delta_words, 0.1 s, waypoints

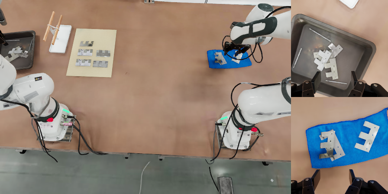R 552 942 672, 1 100 -1, 99 -1 -13, 63. L -831 889 717, -2 100 -3, 51 -1 -86, 64. Camera 1067, 2 93 37, 100 -2 0

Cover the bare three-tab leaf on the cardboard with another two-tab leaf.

R tipleft 1 open 1 L left 52 down 34 near 4 tipaway 2 ccw 2 tipright 1 close 1
